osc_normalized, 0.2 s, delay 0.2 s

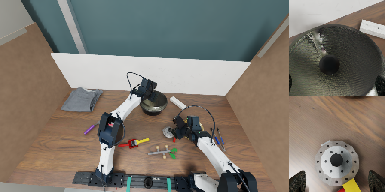R 298 -162 134, 53 40 -75, 61 -79 0, 64. L 519 4 234, 66 -37 -66, -48 -88 1, 87. Camera -84 45 882, 67 1 -74, 5 -100 2

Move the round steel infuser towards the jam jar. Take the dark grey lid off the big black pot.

[0.035, 0.030, -0.121, 0.008, 0.002, 0.002, -0.38, 0.065, -0.026, -0.132, 0.003, 0.005, 0.001, -0.88]
